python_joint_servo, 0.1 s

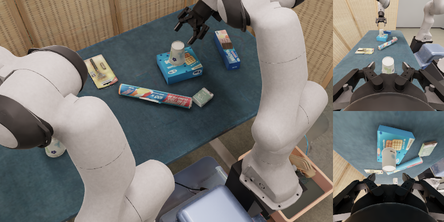R joints 12 28 -32 -109 56 101 -6, 576 -271 175, -1 69 -72, -100 -4 -2, 85. L joints 12 18 27 -119 -50 87 104, 451 368 215, 3 -85 -52, -100 -4 0, 85. Camera -281 316 1103, 50 -30 -81, -50 -86 1
right.servo_j([0.202, 0.486, -0.562, -1.894, 0.983, 1.767, -0.104])
right.gripper.move(0.085)
left.servo_j([0.207, 0.320, 0.468, -2.080, -0.870, 1.523, 1.821])
left.gripper.move(0.085)

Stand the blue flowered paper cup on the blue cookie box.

right.servo_j([0.198, 0.460, -0.584, -1.866, 0.935, 1.729, -0.048])
